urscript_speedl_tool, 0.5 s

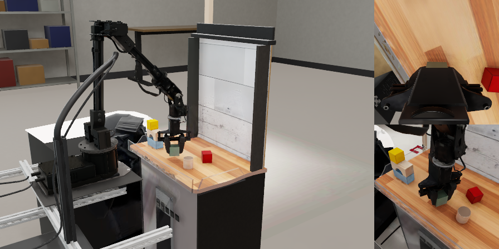R -39 404 1053, -3 100 -2, 99 3 16, 30. Camera 445, 0 30 95, 100 0 0

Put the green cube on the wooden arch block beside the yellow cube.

speedl(in_tool([0.111, -0.040, -0.061, 0.00, -0.01, -0.35]), a=5)
rq_move(255)
